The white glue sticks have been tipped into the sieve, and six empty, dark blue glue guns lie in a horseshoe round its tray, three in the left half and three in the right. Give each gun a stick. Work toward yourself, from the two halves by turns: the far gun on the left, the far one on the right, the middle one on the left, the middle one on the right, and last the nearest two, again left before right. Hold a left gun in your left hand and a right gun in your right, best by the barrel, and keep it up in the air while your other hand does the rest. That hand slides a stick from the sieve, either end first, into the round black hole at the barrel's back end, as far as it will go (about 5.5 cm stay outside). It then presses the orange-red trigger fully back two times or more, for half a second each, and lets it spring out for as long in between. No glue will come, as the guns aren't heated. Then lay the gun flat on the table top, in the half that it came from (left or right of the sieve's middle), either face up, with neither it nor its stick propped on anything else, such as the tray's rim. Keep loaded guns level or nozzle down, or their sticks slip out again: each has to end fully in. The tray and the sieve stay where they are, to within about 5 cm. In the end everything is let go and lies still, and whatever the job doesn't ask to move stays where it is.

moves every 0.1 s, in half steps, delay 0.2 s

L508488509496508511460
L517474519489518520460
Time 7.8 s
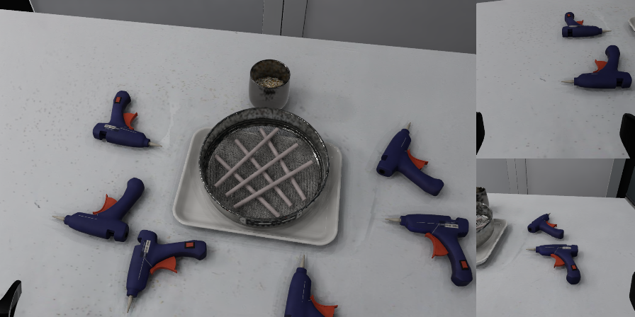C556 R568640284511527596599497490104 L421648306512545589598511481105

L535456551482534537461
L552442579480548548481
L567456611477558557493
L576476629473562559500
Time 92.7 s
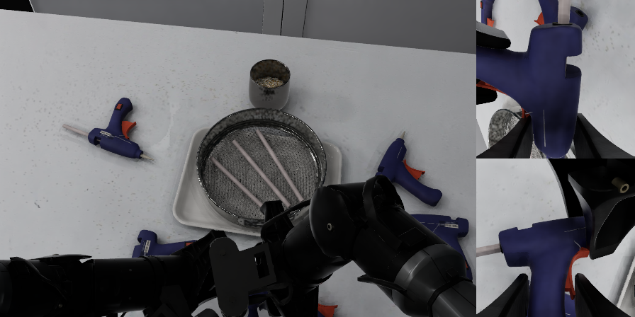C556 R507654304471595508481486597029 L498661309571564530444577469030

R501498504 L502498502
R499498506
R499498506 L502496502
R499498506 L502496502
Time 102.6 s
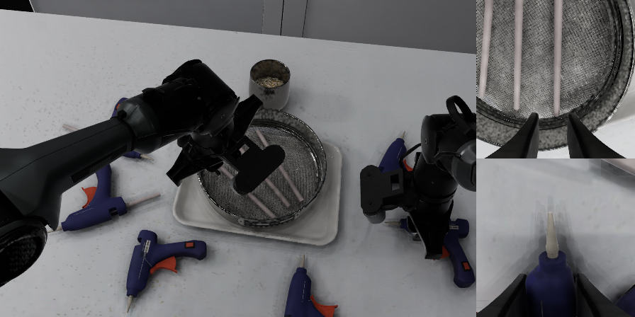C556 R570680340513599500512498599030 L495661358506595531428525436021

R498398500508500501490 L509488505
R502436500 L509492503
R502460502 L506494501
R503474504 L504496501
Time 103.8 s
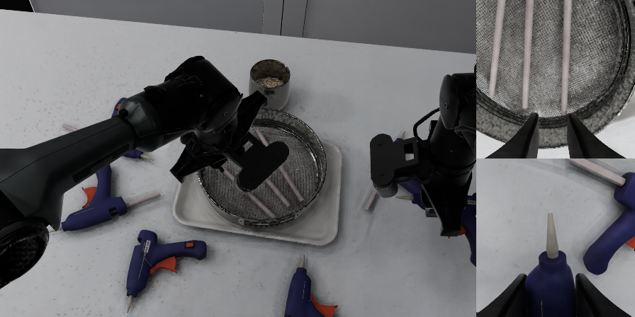C556 R570662341513599504512494599030 L496660358507595532427527437021

hold
L493528509493500507500
L487556520484498515500
L489580518481498519500
L490592512479498520500
L493572505486498512500
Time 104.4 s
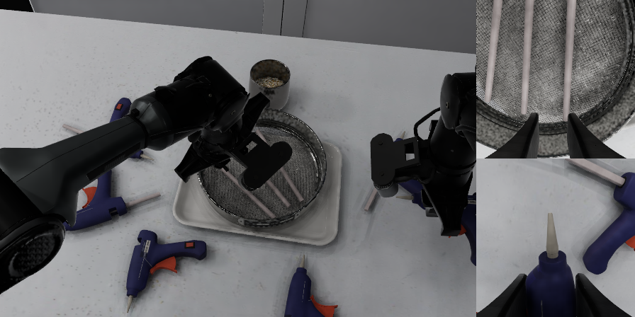C556 R569662341513599504512494599030 L497667361501596527427520435021

L496550503491498508500
L498522502
L500508502
L498510500
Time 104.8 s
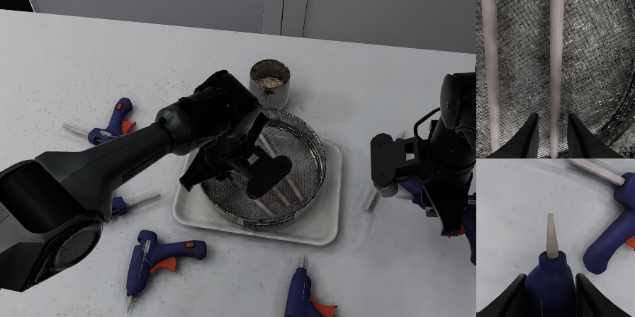C556 R569662341513599504512494599030 L496676361495598521427511433021

L498510498
L498510498
L498510498
L498510498
L498510498
L498508498
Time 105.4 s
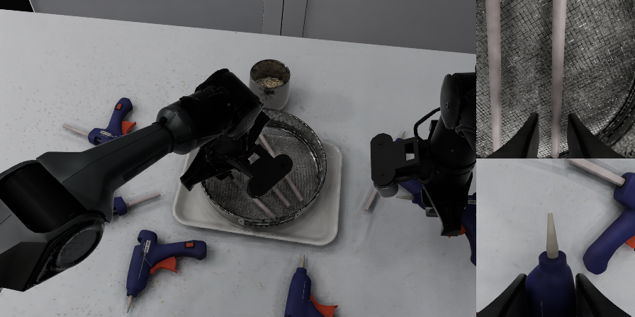C556 R569662341513599504512494599030 L496676362495598521427511433021

L498508498
L498508498
L498506500
L498506500
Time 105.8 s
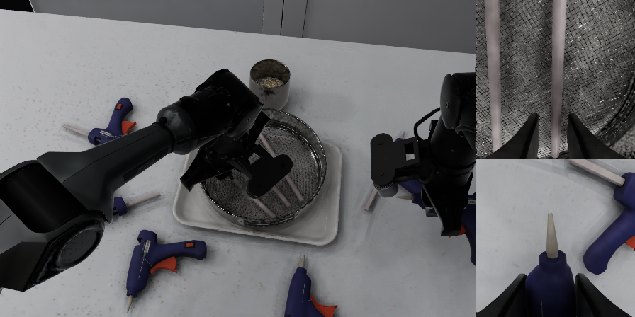C556 R569662341513599504512494599030 L496676362495598521427511433021

L498506500
L498506500
L498504500
L498504498
R489502496504484489490 L498502498500500500480
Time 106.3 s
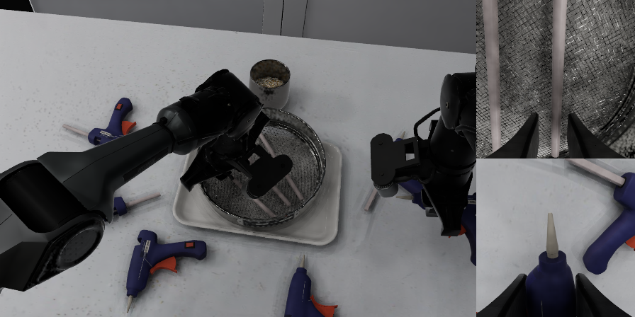C556 R569662341513599504512494599030 L496676362495598521427511433021

R478504491509470478490 L498502498500500500480
R460502488516444465490 L500502500500500500492
R445498489523422456490
R431488485527406453490
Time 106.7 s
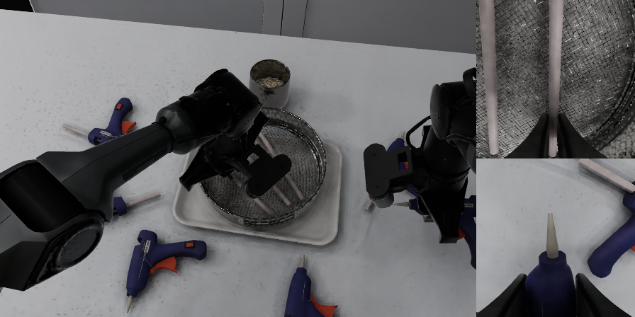C556 R566663338520598509498491600030 L496676362495598521427511432005

R420482483527398455490
R417472477528396459490 L500484498501502496496
R415466474526394461490 L500468498505502493496
R408456471525394466490 L495430497514504488496
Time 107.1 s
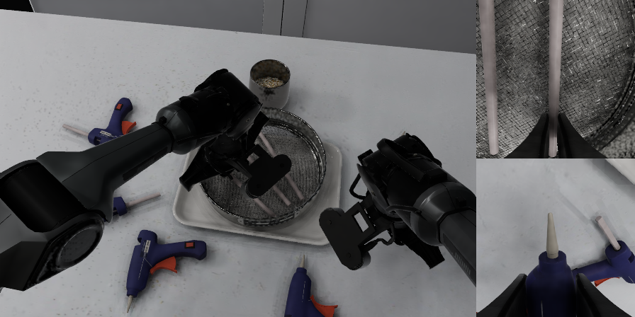C556 R553661333530588536444485582030 L496676362495598521427511433005

R402450470525392467490 L493390495523506480496
R373452468530394483490 L488344504553520479496
R345458467532394499490 L487308516580532481496
R325460458532402519490 L495298505594548480496
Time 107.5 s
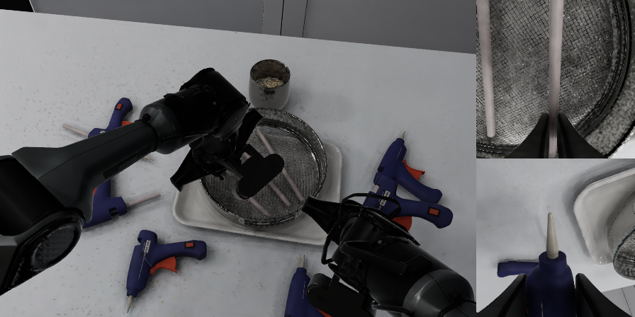C556 R536654326514578561407489534030 L493667359502596528426520436005

R317460447527408530490 L508298489596560478496
R323452432523416539490 L514308461588568467496
R329446421522420545490 L511312443582572456496
R351440419516432546490 L499308433579568450496
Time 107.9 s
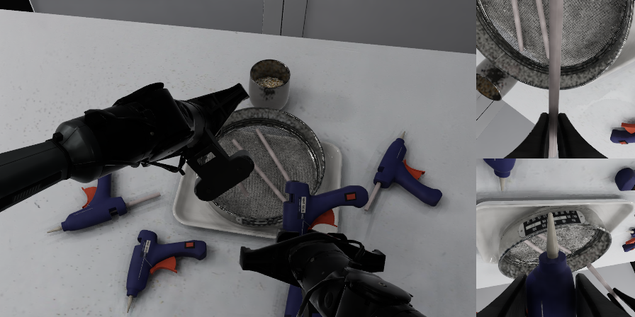C556 R508648317469566568405475481030 L489642358524572565416549477005

R371440418513440544490 L485302432581562450496
R406450434508456535490 L476298427584558458496
R433460448507468527490 L473296423589554463496
R463474472503482516490 L474308405587560475496
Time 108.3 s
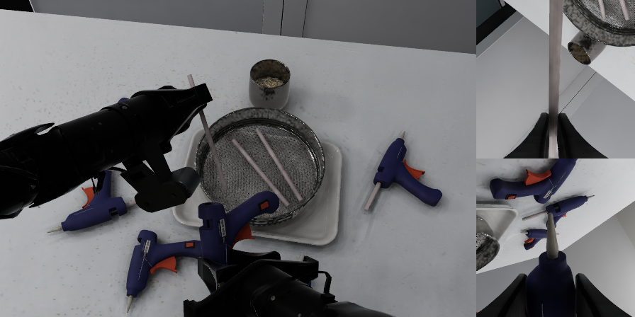C556 R487639305434549556425457449030 L486617350562533571432568528005

R481486485502490510490 L477324384589566489496
R491492493501496504490 L485388371574562504496
R493494497 L490448366557556511496
R494494499 L496496399534536509496
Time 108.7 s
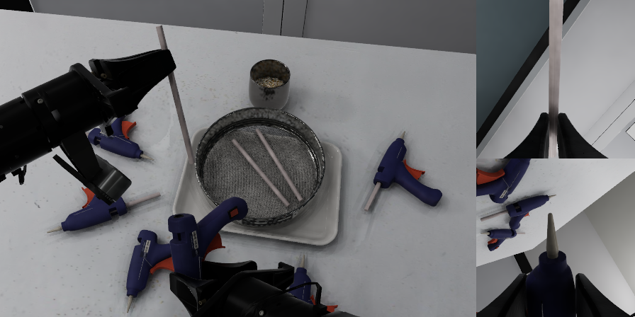C556 R483637301427545552431453444030 L480592338584497554454550574005

R494494499 L501516431521520505496
R494494499 L502506461512508502496
R496494499 L500490476510504498496
R496494501 L501476482508502497496
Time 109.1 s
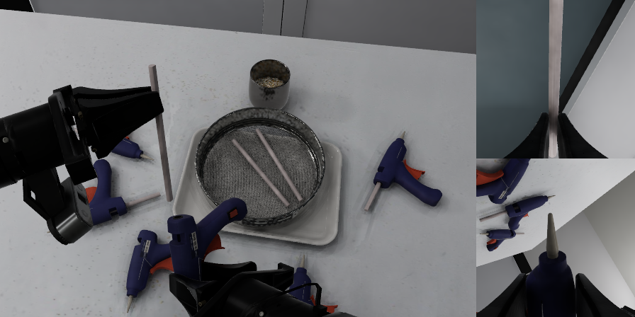C556 R483637301427545552432453444030 L480597327592497540464539585005

R496496501 L501474484508502497496
R496494501 L501474484508502497496
R498496502 L500474486507502495496
L500478488506502497496
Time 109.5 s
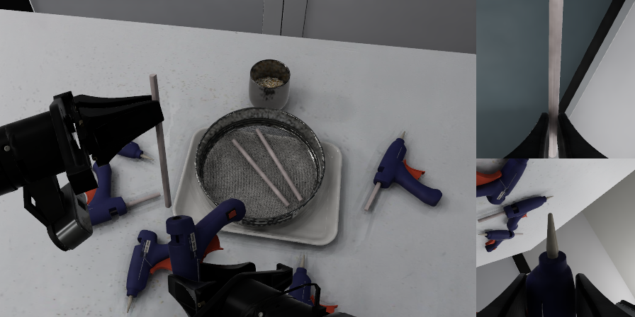C556 R483636301427544551432453444030 L480596326592497540464538585005

L501486492
L501490496
L502494498
L502496498
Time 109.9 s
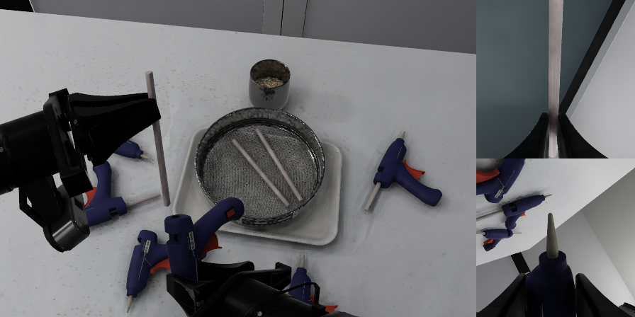C556 R482636301426544551432453443030 L480595325592495540465537586005

L502496498
hold
hold
hold
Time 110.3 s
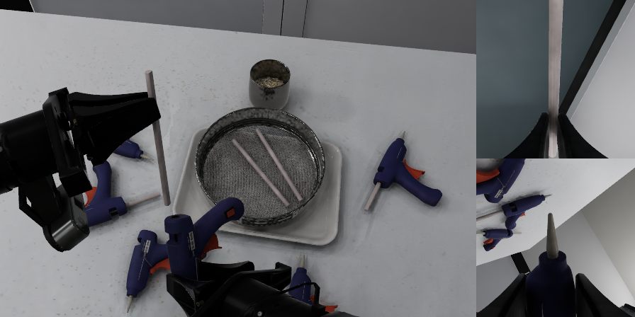C556 R482636301426544551432453443030 L480594325592494539465537586005

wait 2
L503504504502498498496
L503506508501498494496
L504516501
L503530493
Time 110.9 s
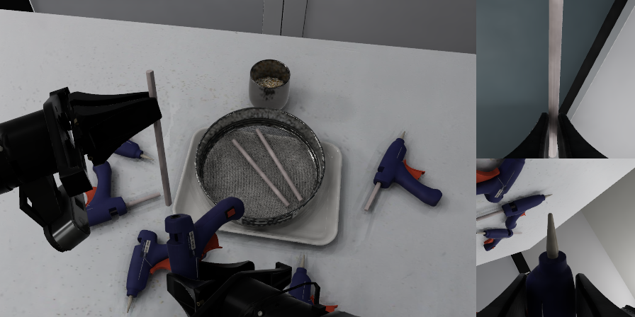C556 R483636301426544551432453443030 L480593325592493539466536587005

L502536489
L501532492
L499522496
L497516496
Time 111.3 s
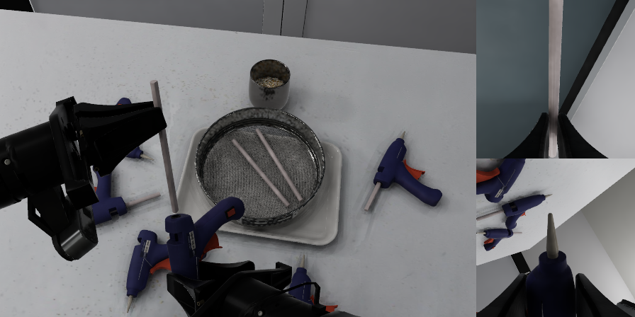C556 R483636301426544552432453443030 L481596323592492539466537587005

L498510498
L498510500
L498510500
L498510500
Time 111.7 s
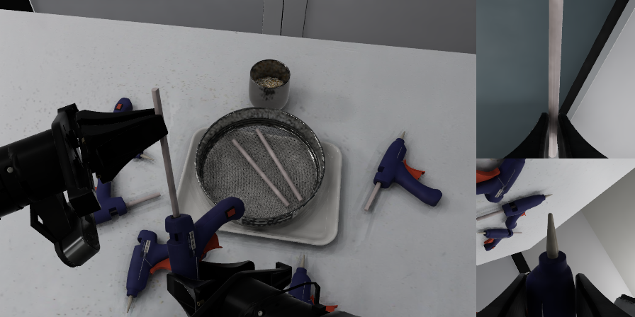C556 R483636301426544552432453443030 L481597323592491539466537587005

L498510500
L498508498
L499508496
L501506496
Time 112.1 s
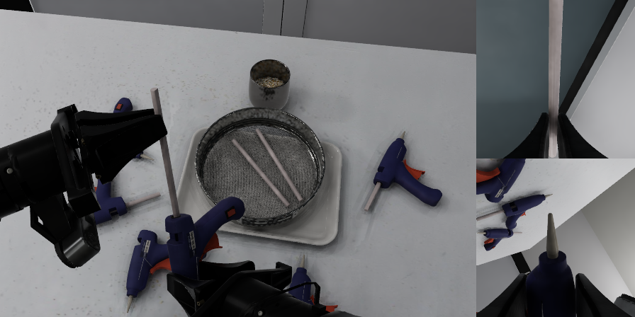C556 R483636301426544552432453443030 L481597323591491540466537586005

L502504498
L500500498
L500498498
L499498496
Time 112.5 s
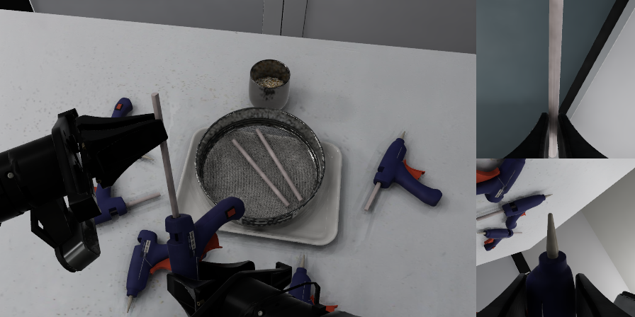C556 R483636301426544552432453443030 L481598322591491540466537586005

hold
L501500496
L501500496
L501498494
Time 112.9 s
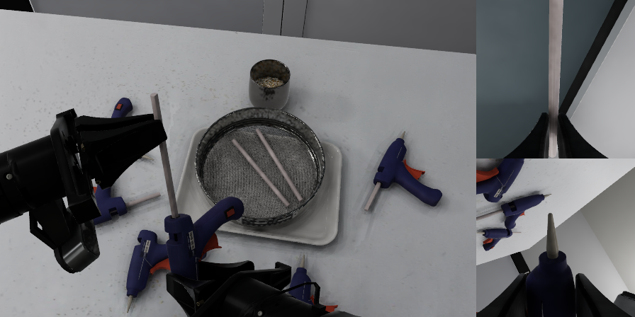C556 R482636301426544551433453443030 L481598322591492540465536586005

L500502500492502499496
L501506506486502498496
L499512516475502496496
L498518525469502495496
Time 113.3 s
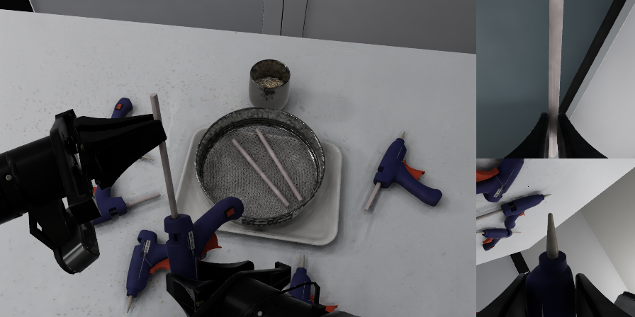C556 R482636301426544551433453443030 L481598322591492541465538586005

L501514518475504496496
L502508510486504498496
L503500504
hold
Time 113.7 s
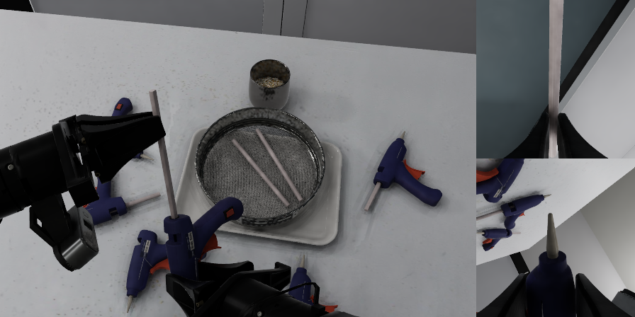C556 R482636301426544551433453443030 L480600324591495542466550580005

hold
hold
hold
hold
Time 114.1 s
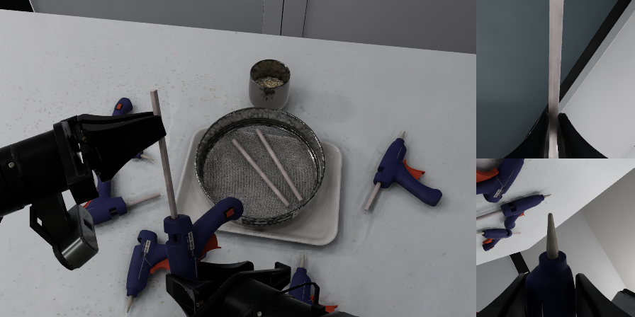C556 R482636301426544551433453443030 L480600324591496541466550580005

hold
hold
hold
L497506507491498495496
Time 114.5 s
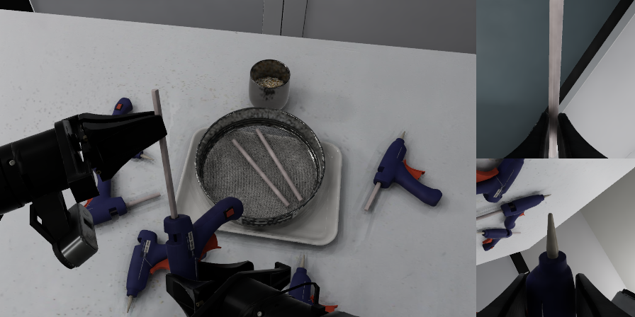C556 R482636301426544551433453443030 L480600325591496541466550580005

L494514513483498493496
L490522516476496490496
L488526516473494486496
L489528508478494487496
L494530499484494490496
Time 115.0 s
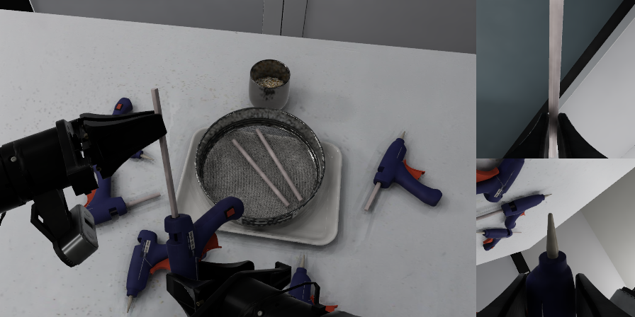C556 R483636301426544551432453443030 L480602326591496542468559575005

L499532492489496496496
L502536486492498499496
L506542477492500501496
L509550470492502501496
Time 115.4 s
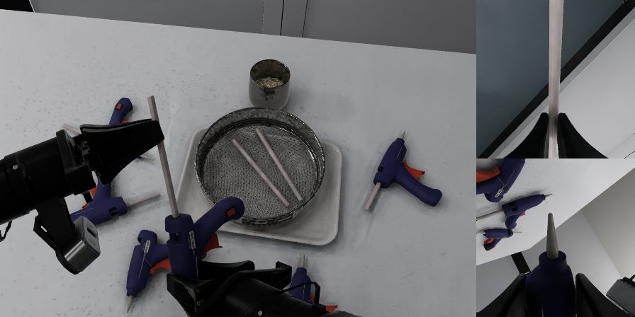C556 R483636301427544552432453443030 L479606326590496544469565569005

R498496498 L514560459492504503496
R494490501 L516566449493506505496
R492484503503500506490 L521568442495510509496
R491478508503500508490 L522570436496512511496
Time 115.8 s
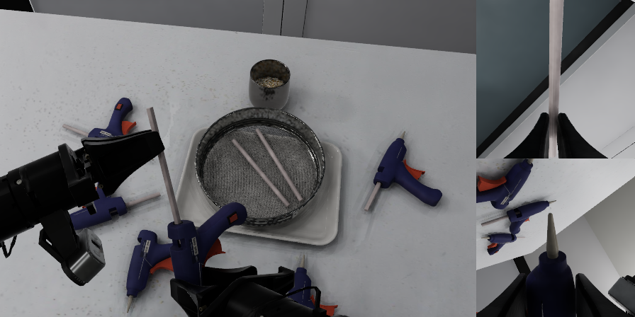C556 R484639300428547551431455443030 L479609325588494548468567567005

R487470510504500512490 L523568433496514511496
R486462512502502514490 L525568431496516511496
R484458515503502516490 L524558435496518511496
R482454515503504518490 L524552439494520513496
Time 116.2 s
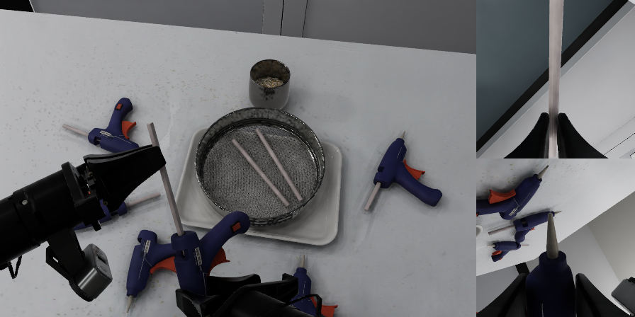C556 R485643298429550550430458443030 L479613323586493551466566567005

R481450517503504518490 L525552443494522513496
R481450517503504518490 L525552443492522513496
R481450517503502518490 L525552443492522513496
R481450517503502518490 L525552443492522513496
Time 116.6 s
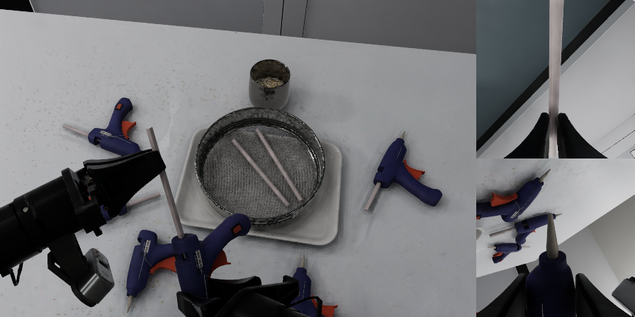C556 R485643298429550550430458443030 L479613322586492551466566567005

R481450517503504518490 L525552443492522513496
R481450517503504518490 L525552443492520513496
R481450519505504517490 L523552443492520511496
R481450519505502517490 L521526466492520511496
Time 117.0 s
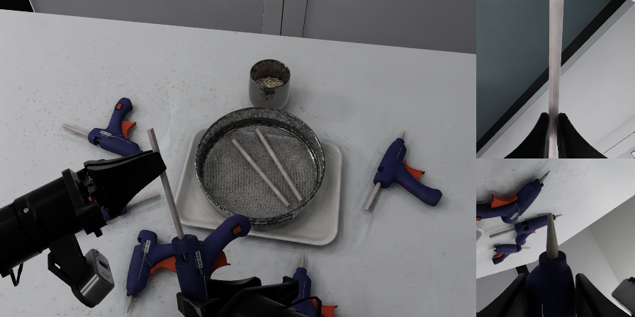C556 R485643298429551549430458443030 L479613322586493550466565568005

R483450519505502517490 L516500489492520511496
R483450519503504518490 L513486504490520514496
R485456517503504516490 L511476514492516511496
R491472508502502510490 L503464528493510507496
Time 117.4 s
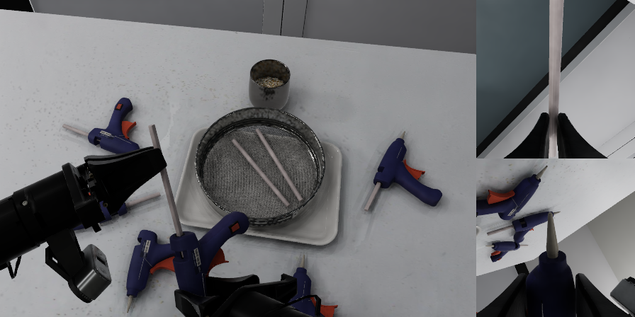C556 R484640300428547551431456443030 L480611323589496545468565568005

R500496498 L493454544497502505496
R501508492 L494468536
R501510492 L493486521
R503512493 L496500511
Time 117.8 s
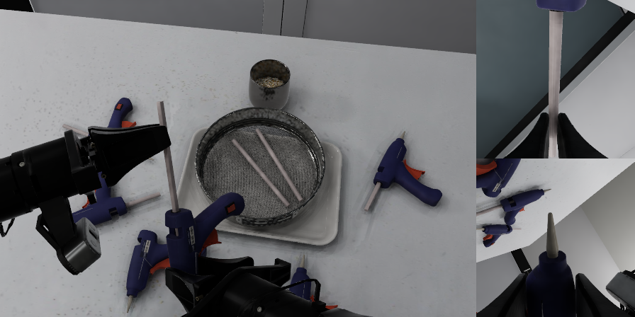C556 R482635302426542553433452444030 L481605327592499540470566569005

R503512493 L495504509
R501510494 L495502509
R501508496 L495502509
R502504498 L497502507
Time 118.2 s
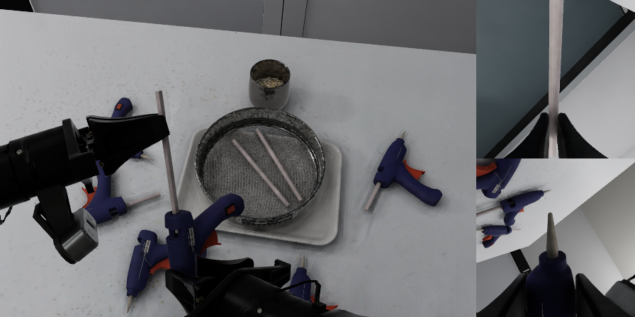C556 R482635301426543552433452443030 L480604327592500540470566569005

L497502505
L497502505
hold
hold
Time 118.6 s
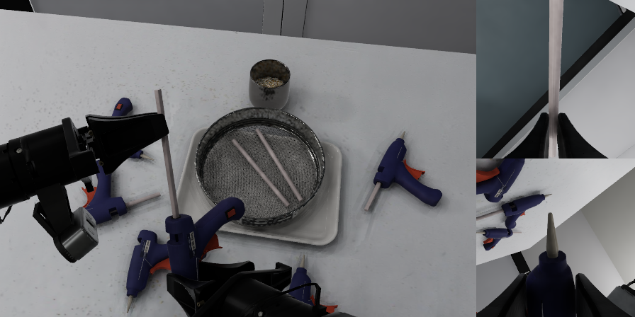C556 R483636301426544552432453443030 L480605328591501540469566568005

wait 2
L494508491503494493496
L490516479508490489496
L495530472505492491496
L505540467499498496496
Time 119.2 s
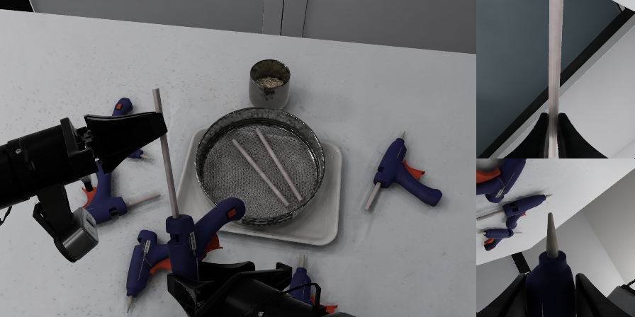C556 R483636301427544552432453443030 L479605328590498544469567567005

R498496500 L512548462496504503496
R496494501 L515552455497506505496
R494488503 L518556448499510508496
R493484505503500506490 L521560442500512510496
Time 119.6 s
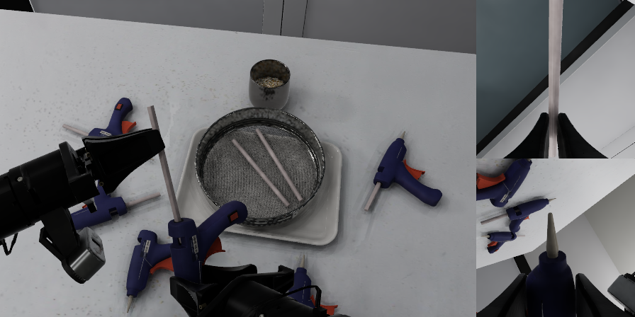C556 R484638300428546551431454444030 L479609325588495547469568566005

R491478508501500508490 L522560438500516512496
R489472510502500510490 L524560435500518512496
R486466512502502512490 L523552441498518512496
R491476510502502510490 L516534461499512508496
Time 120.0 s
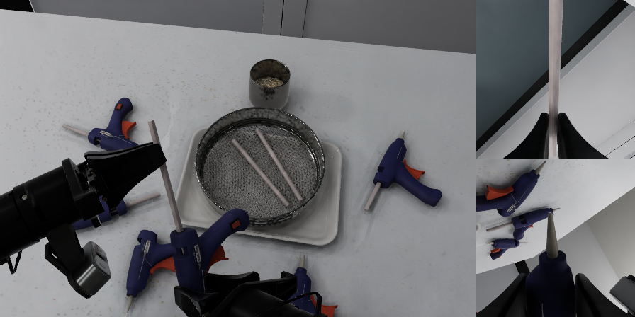C556 R484639300428547551431455443030 L480614321589496546468567567005

R498492500 L509518478501506504496
R499502496 L504514485
R501506496 L502512488
R501506496 L502512489
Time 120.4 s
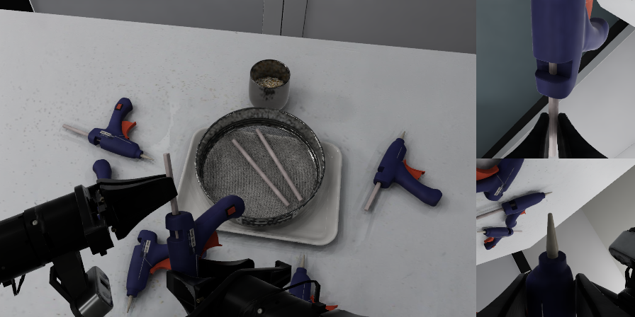C556 R482636302426543552432452444030 L482617317591499542469566568005

R501506496 L501510492
R501506496 L501506496
R504508497
R504508497
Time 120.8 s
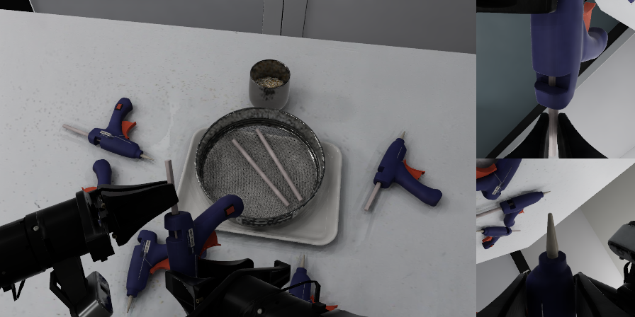C556 R482635301426543552433452443030 L482618316591499541469566568005

R502506498
R502504500
R502504500
R502504500
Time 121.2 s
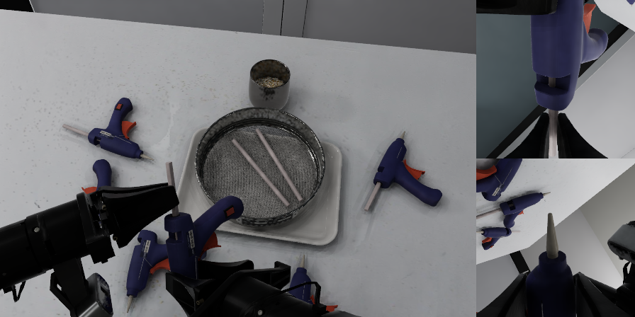C556 R482636301426543551433452443030 L482619315591500541470566568005

hold
hold
L500502498500500502496
L499502494
L499502496
L499502496
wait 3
L499506494
L498510490
L499510492
L499506494
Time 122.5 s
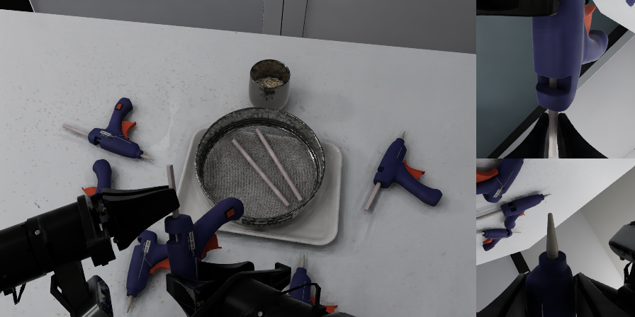C556 R482636301426543551433453443030 L482620315591500541469566568005

L501504494
L501506494
L501506494
L501504496
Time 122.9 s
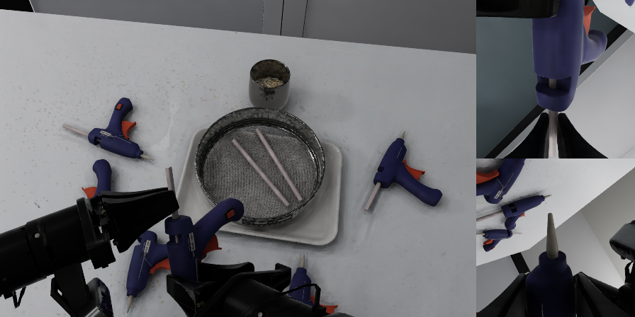C556 R483636301426544551433453443030 L482620315591500542469566568005

L501504496
L501504496
L501504496
L499504496
L499504496
L500504498
L500504498
L500504498
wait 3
L500502498498500500522
L500502500498500500522
L500500500498500500515
R495500497 L503486506
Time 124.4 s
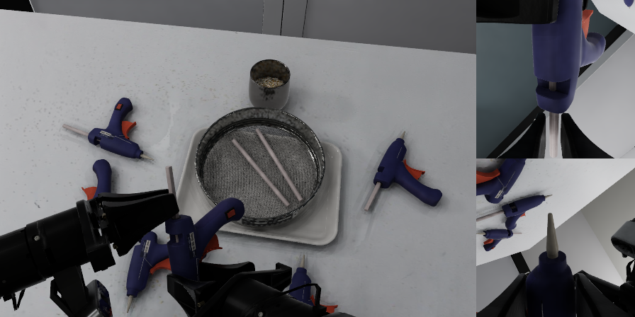C556 R483636301426544552432453443030 L482622313591502541468566568024

R495500497 L503486506
R495500497 L503486506
R497500496 L503488506
R497500496 L503488504
